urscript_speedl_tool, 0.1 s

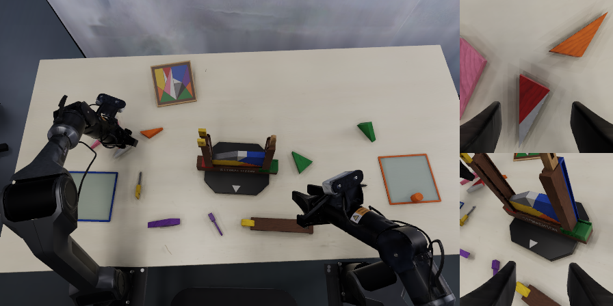R 157 683 177, -55 63 55, 83 36 42, 38. L -324 839 387, 11 96 24, 92 -1 -39, 52. Camera 907, -1 93 37, 100 1 0

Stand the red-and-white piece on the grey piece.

speedl(in_tool([0.000, 0.000, 0.000, 0.00, 0.00, 0.00]), a=5) # right
rq_move(155) # right
speedl(in_tool([0.004, -0.004, 0.092, 0.00, 0.00, 0.00]), a=5) # left
rq_move(120) # left
